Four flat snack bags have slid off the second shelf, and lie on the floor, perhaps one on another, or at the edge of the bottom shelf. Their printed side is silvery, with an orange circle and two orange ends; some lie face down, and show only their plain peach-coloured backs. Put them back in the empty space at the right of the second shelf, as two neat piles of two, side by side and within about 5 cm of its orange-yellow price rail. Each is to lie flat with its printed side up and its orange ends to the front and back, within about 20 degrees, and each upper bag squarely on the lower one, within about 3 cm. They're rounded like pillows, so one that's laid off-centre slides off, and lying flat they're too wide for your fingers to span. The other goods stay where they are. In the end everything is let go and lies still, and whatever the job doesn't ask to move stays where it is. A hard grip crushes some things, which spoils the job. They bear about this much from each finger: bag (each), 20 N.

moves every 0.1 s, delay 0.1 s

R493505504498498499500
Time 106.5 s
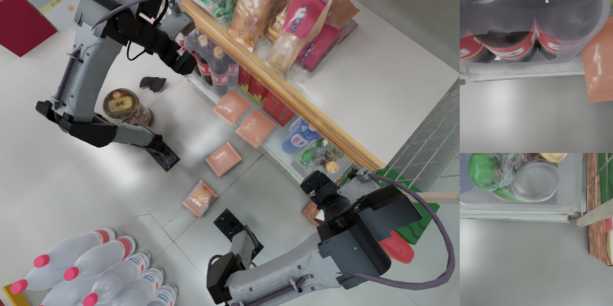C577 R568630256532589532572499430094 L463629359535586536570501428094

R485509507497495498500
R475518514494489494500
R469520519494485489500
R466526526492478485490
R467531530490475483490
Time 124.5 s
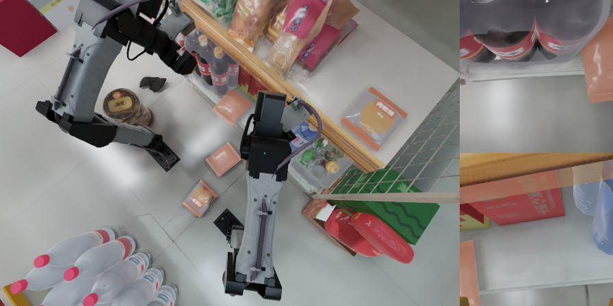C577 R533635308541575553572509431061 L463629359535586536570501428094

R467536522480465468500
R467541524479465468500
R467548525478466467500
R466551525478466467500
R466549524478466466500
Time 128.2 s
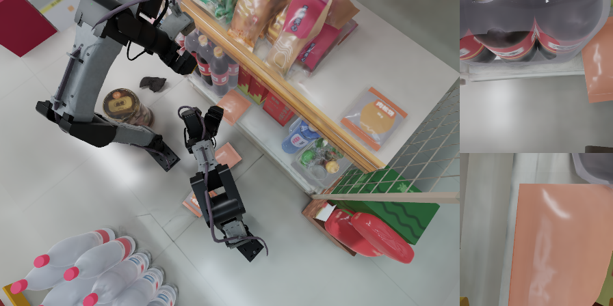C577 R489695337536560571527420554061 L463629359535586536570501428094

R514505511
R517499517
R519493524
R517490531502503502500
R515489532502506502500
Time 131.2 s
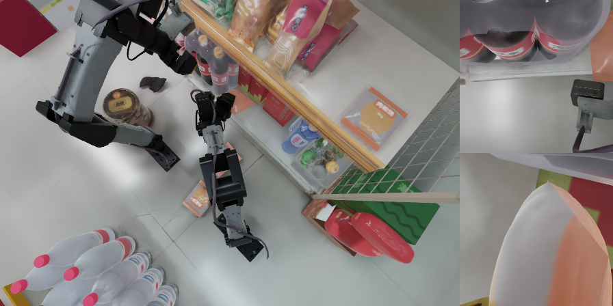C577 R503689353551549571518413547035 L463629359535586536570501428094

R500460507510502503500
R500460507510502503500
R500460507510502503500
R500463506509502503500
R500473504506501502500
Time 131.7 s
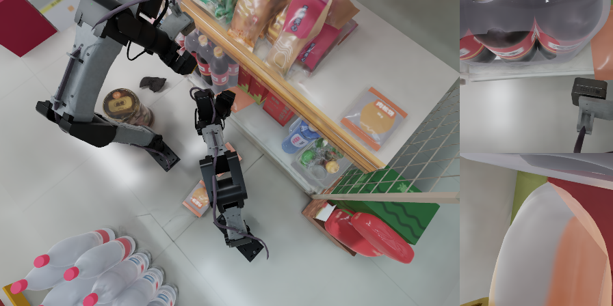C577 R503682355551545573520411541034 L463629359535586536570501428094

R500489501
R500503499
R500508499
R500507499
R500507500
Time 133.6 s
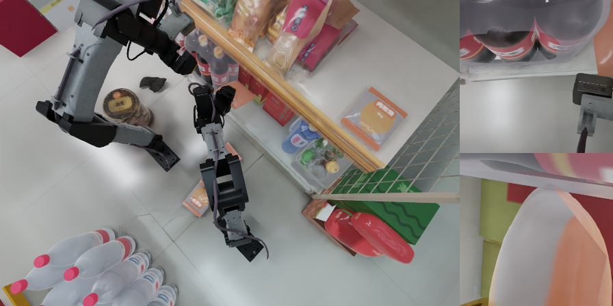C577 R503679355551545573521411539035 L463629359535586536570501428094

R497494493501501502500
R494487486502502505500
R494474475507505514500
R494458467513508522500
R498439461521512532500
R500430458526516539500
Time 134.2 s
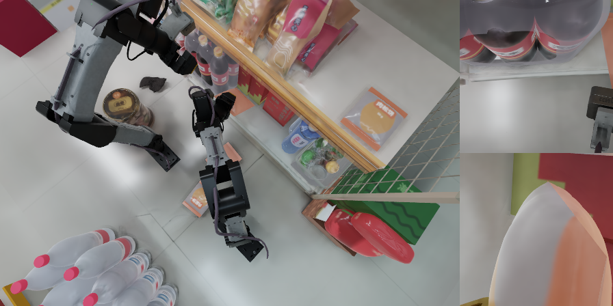C577 R503673344548552571541415535035 L463629359535586536570501428094

R502434454526518544500
R502441453526520547500
R503446453526520548500
R503446453526521548500
R504442453526520547500
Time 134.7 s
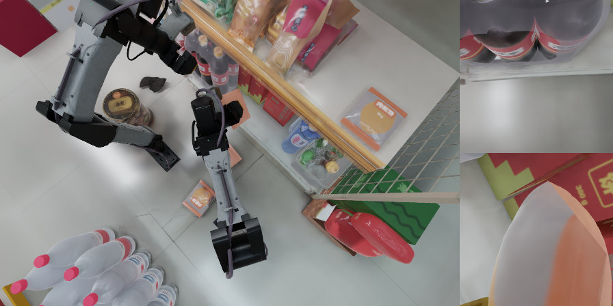C577 R504653326538556574580440504035 L463629359535586536570501428094

R506439454527521546500
R512436456528521545500
R517436459528522544500
R525434464529523542500
R529429468530524540500
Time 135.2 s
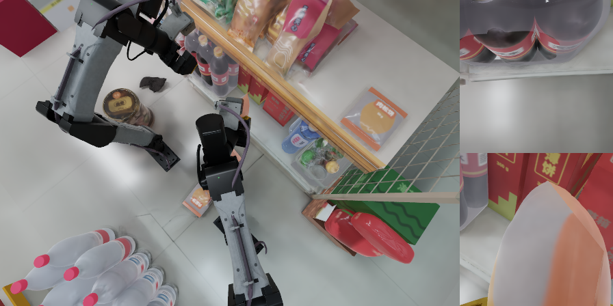C577 R510629308531550581594496466035 L463629359535586536570501428094

R539426473532527537500
R546428476533529535500
R554435480533531532500
R559442482531533530500
R564448485531534528500
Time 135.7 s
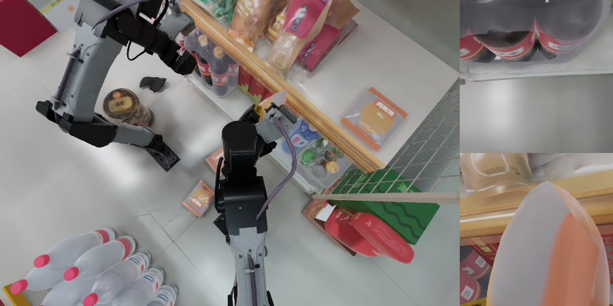C577 R528607303545536582570543442035 L463629359535586536570501428094

R567452489531535526500
R569464496530535525500
R570470501531535524500
R567482512530533525500
R563491522531531525500
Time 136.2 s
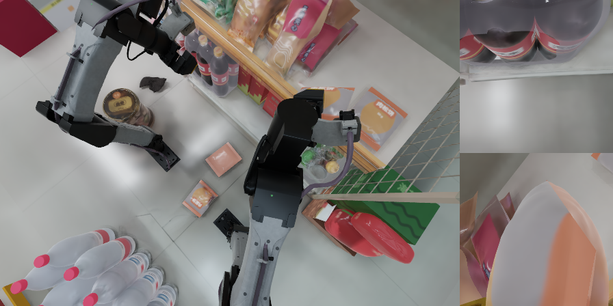C577 R560595307572530563517580443035 L463629359535586536570501428094

R549507532527525524500
R537519537523520523500
R524521533518515519500
R518517527516512514500
R514508515513509508500
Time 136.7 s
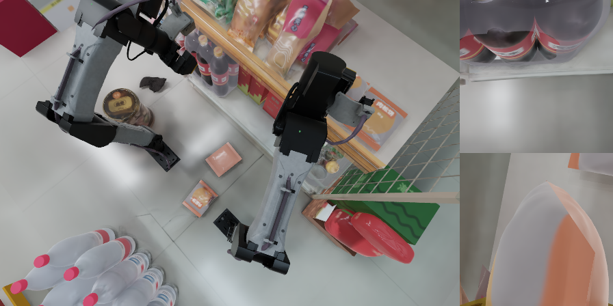C577 R571607323575540553485588456035 L463629359535586536570501428094

R513501507510507504500
R511497500508505501500
R510499498506504500500
R508506497504503500500
R507514496
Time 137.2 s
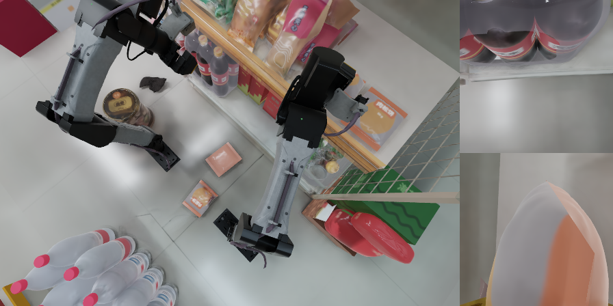C577 R574612327575539553479590463035 L463629359535586536570501428094

R506510494
R505502492503502500500
R503499491
R502498490
R502497490
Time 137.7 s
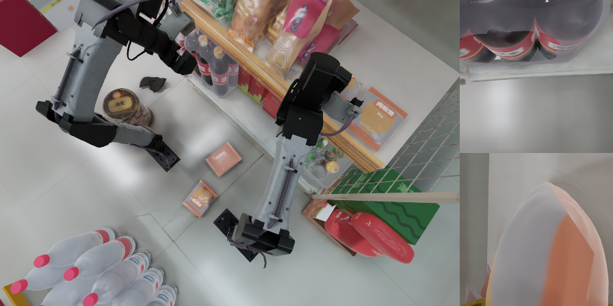C577 R575615328576538553479591465035 L463629359535586536570501428094

R502497490
R502497490
R502497490
R502497492
R502497495
R500497497
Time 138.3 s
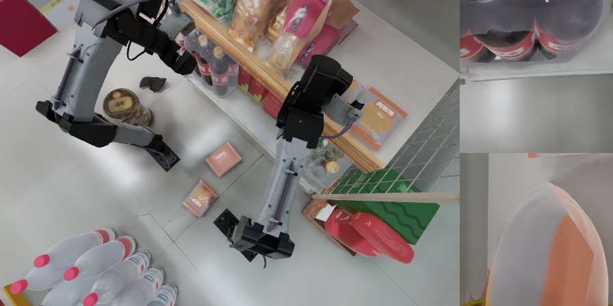C577 R575615326576538552478591465035 L463629359535586536570501428094

R500497498
R500497498
R499497499
R499498499
R499498499
R499498500
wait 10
R501496502498500502514
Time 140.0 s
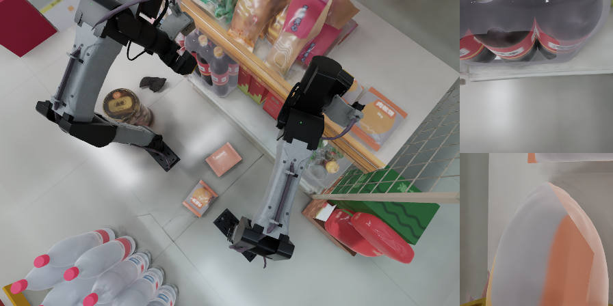C577 R575615325576538552478591465035 L463629359535586536570501428094

R503494503497500504513
R505493508497500506521
R508504514496500508514
R509515516495500509507
R509519515496500509500
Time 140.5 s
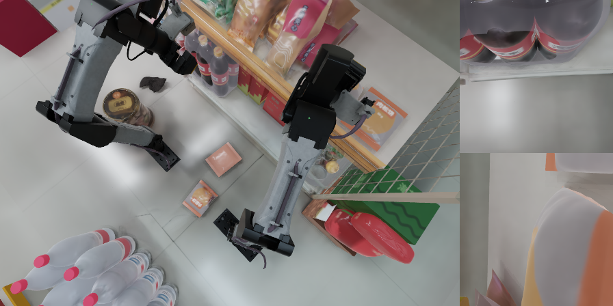C577 R575609324574546549473587459061 L463629359535586536570501428094

R508519513496500510500
R507519512496500510500
R504518510498500508500
R500518509499500505500
R496511504499500504500
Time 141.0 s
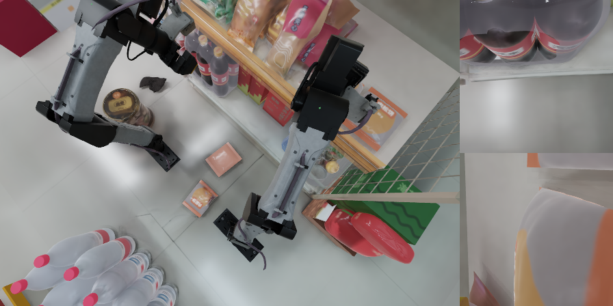C577 R576611325570554547466583456061 L463629359535586536570501428094

R492505501498500504500
R486499496498500504500
R483493496
R475498496
R470498490
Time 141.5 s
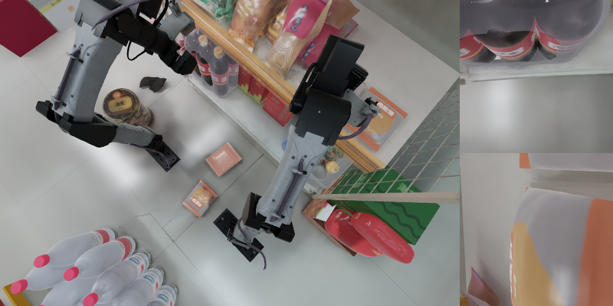C577 R571609321568557546464581453061 L463629359535586536570501428094

R463488479
R459482472
R465484476501503500500
R474489483501504500500
R488496494501504500500
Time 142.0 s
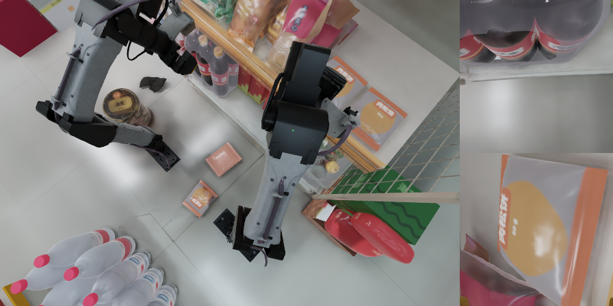C577 R554601310567558547464580453061 L463629359535586536570501428094

R496500500501504500500
R500503503501503500500
R500505504
R500506505
R500506504
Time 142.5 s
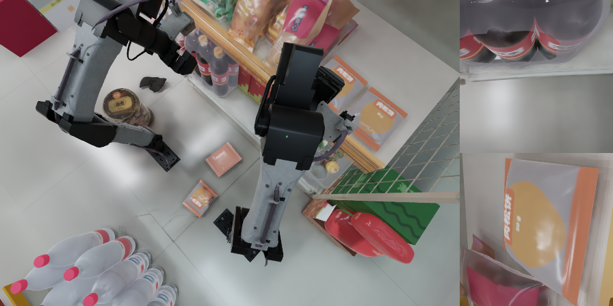C577 R554600310568557547463581455061 L463629359535586536570501428094

R500506504
R500506504
R500504503
R500503502
R500502502
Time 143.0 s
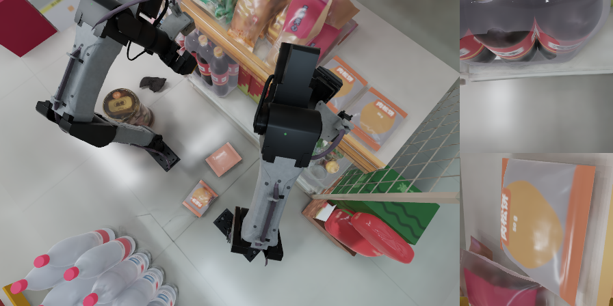C577 R554601310568557546462581455061 L463629359535586536570501428094

R500502502
hold
R500502501
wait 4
R494506499495497499500 L501505495498500501500
R488511496490495499500 L502510490497500503500
R477520490483490497500 L503519482494500506500
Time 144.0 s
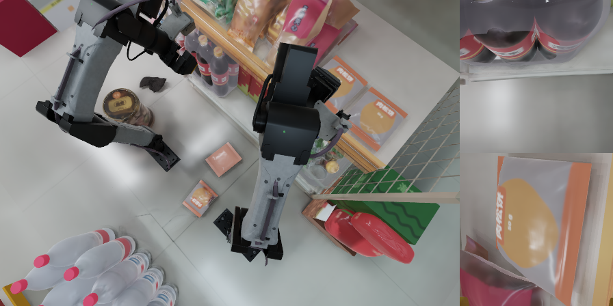C577 R551605310567560544464578449061 L464631357535588534569500428094

R470525484478486494500 L504527475492500509500
R462532477472481492500 L503532469491499511493
R458531470470478490500 L502535466490499512493
R457531467469476489500 L502536465490498513484
R457533468469475488500 L502536466491497513488
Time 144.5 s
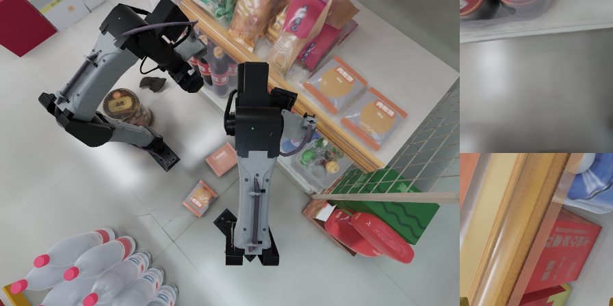C577 R533622303561571535490551415061 L468645343522596518565499424078

R459535468470473487500 L502537466492497514482
R460537468470473487500 L501539466492496515487
R461537466471472486500 L502540466492496516481
R461537467472471486500 L502542467492496518486
R462539466472471486500 L502542466493497518480
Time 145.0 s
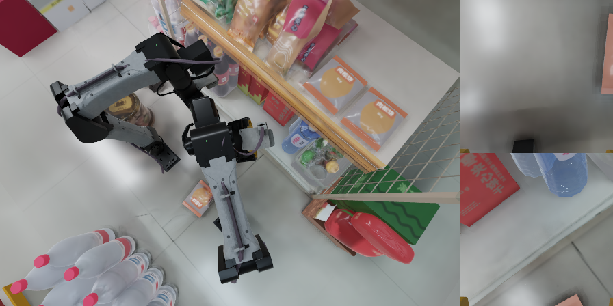C577 R514639292561574529528514405061 L471658329506600506563501422050

R463540466472471487500 L502542465494497518486
R463541466473471487500 L503542464495497517480
R463541466474471487500 L505542464496497516486
R463542464474471487500 L504543462496497516480
R463545463473472487500 L504543459496497516486
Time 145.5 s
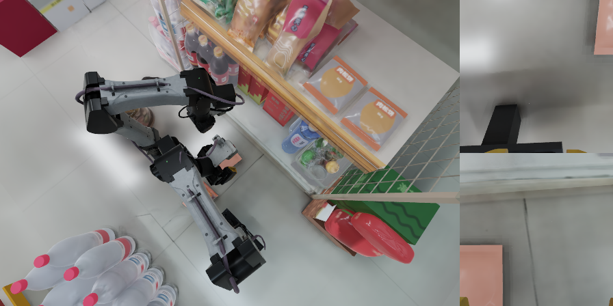C577 R497658277563572529564473428061 L474675314483599499560509420015

R462547461473472485500 L502542457497497515485
R462548460473472485500 L502542455497497514492
R462546459475471485500 L500541453498497514500
R463545459476470485500 L499540452498497514500
R463543458477469484500 L497538451499497512500
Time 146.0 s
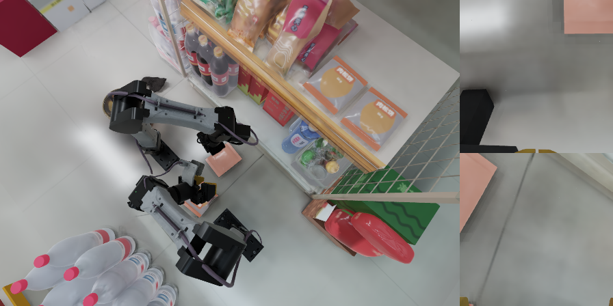C577 R478679260565567536575438479061 L477693294465593497554517418000

R463541458478468483500 L498535450499497511500
R462541458480467482500 L498532450500496509500
R463540457482466482500 L501530450500496507500
R466539459484469484500 L505526452500496504500
R467536462486471486500 L505524455500497503500
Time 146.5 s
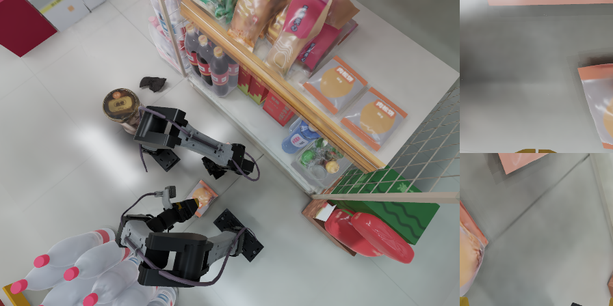C577 R463695244560561552559423524061 L477706277456590498551523417000

R471533469488477489500 L503522463500497503500
R476530473490481491500 L503521469500497502500
R485524482493488493500 L502518479500497502500
R490519489495492495500 L502516486500497501500
R494511494496497497500 L502510491
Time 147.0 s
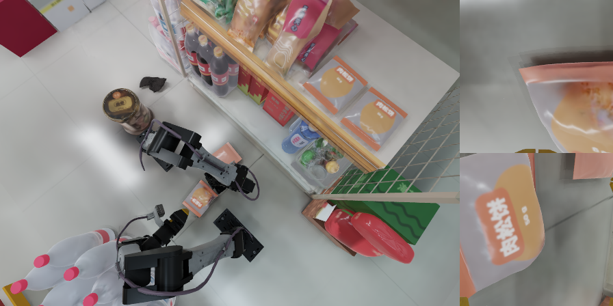C577 R455707234552560561541420544061 L478714267454589498551524417000

R496506497497499499500 L501506494
R496503497 L501503495
R496502497 L501503495
R497502498 L501503495
R497502498 L501503495
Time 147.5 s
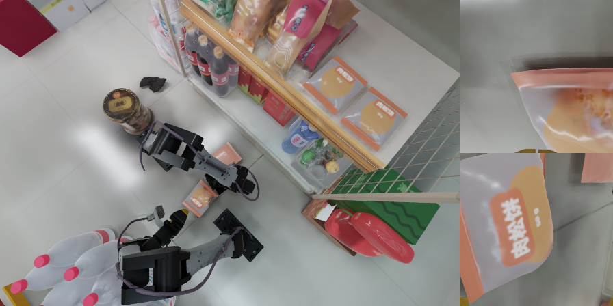C577 R455708234551561561539420546061 L478715266454589497552524418000

R498502498 L501502496
R499501498 L501501497
hold
hold
hold
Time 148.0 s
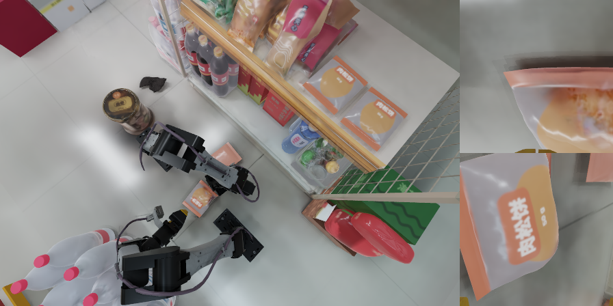C577 R454708233552562560540421547061 L478715265454589497552524418000

hold
R501507502 L499506500500500500507
R502515503 L499512499
R504526505500499499500 L496519499
R508531507 L492524499500499502500
R513531509501498497500 L489525501501498503500
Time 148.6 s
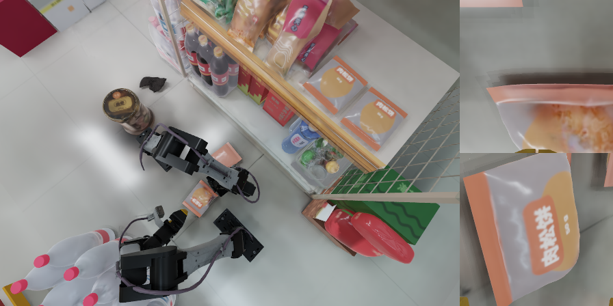C577 R453718233549563559541423548061 L481722263457590495553521418000

R514529510502498496500 L485523503502498504500
R513521512502499496500 L484519504502499504500
R512515514502499497500 L486515504502499504500
R514507517 L487515504501499504500
R516501519502499498500 L488518504501499504500
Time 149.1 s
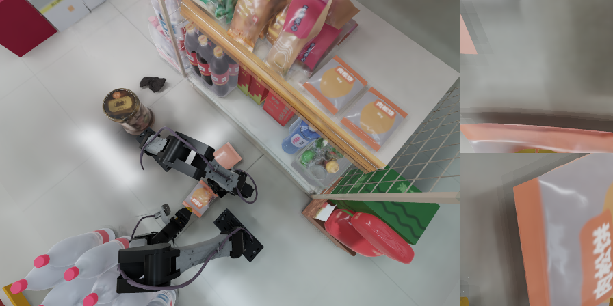C577 R456726235549563560540422549061 L480729262457590494554521419000

R521498523502500497500 L487513505502500504500
R521495526 L487507506502500504500
R521493528 L489502505502500503500
R521493528 L490501506
R518493524 L490501506
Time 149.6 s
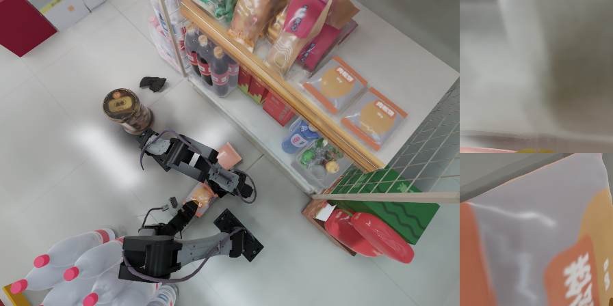C577 R464727244551562560539421548061 L479732262456589495554522419000

R515494520 L490501506
R510494514501498500495 L492501504
R507493509501499500495 L495500503
R505492507502499499494 L497500502
R504491507503500500494
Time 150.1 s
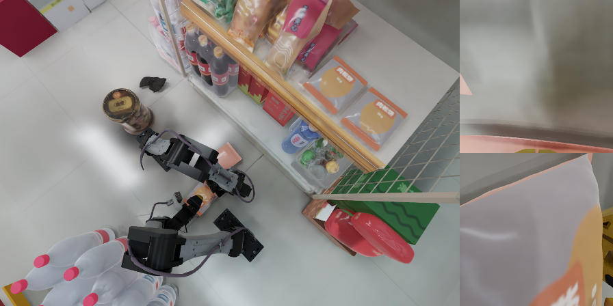C577 R467728247551561560537421549055 L477732263454588495554524419000

R504491508504500500494
R505491509505500499494
R505491509505500499494
R505490509505500499494
R505490509505500499494 L502495501
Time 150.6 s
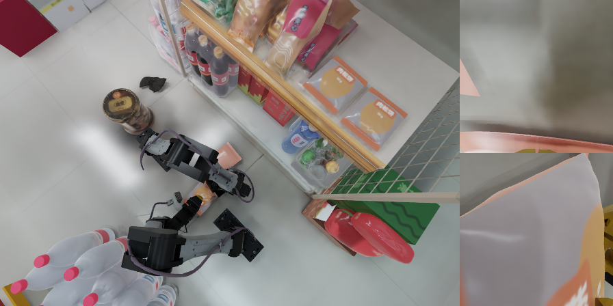C577 R466728247551561560537421549046 L476732263454588496554524419000

R505491509505500499494 L503490503
R504485508505500499494 L507477507
R504479507505500499494 L511464510
R500469503505500500494 L520452511497500496500
R494462500504500503494 L530446512495501493500
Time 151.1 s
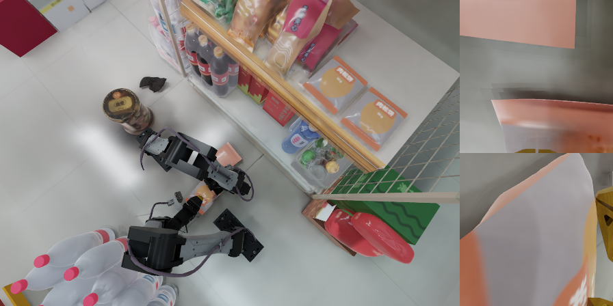C577 R469724248555557561532418548040 L473724267447585499552531421000

R489461498503500506494 L533450510495502491500
R486464497503500507494 L531457509496502491500
R487476497503500507494 L523472506497503493500
R490487498502500506494 L519483504498503493500
R493493499502500505495 L516489502498503493500
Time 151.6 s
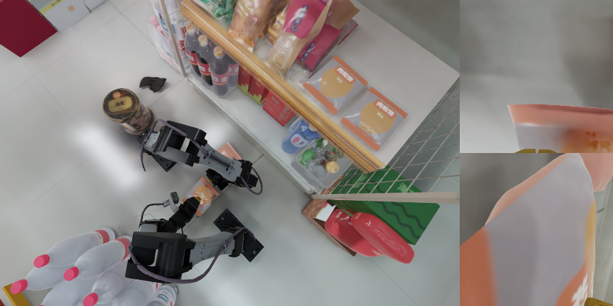C577 R467713247555557562533418546035 L479712270449586496553528420000

R494494499501500504495 L515490502498502494500
R494494499501500505507 L515490502498502494500
R494494499501500505500 L515490502498502494500
R495495499501500504500 L512491502499501494500
R497497500 L508494501499501496500
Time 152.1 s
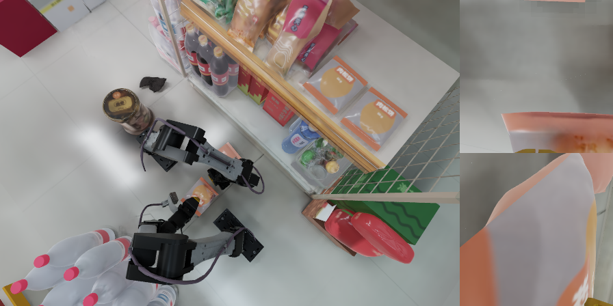C577 R466712247553558562536419546034 L482710270453588495553524419000

L504497501
hold
hold
hold
hold
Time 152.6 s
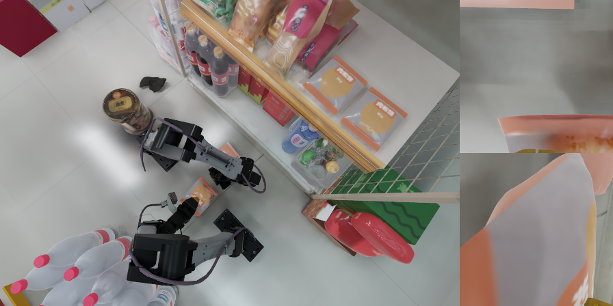C577 R466711247553558562536419545034 L482709271454589495553523419000

hold
R499496498 L497497508501499499500
R498492496 L495494518502498497500
R500484496496500501500 L489489535504496494514
R503478497492501502500 L483486548505496492508
R514466506487501502500 L480484558507495489514
R526458514483501500500 L479483564508495487510
